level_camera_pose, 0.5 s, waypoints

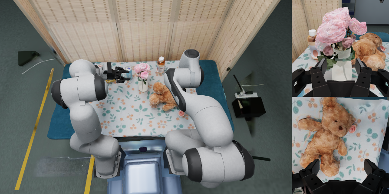R 204 893 540, 0 100 2, 5 2 -100, 85. L -147 987 718, 94 31 16, 16 0 -99, 55. Camera 1200, -1 88 48, 100 1 0
R551723385500600502505502400085 L463747429594531516516500401055

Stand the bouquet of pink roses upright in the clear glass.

L457744428595528515515501401055
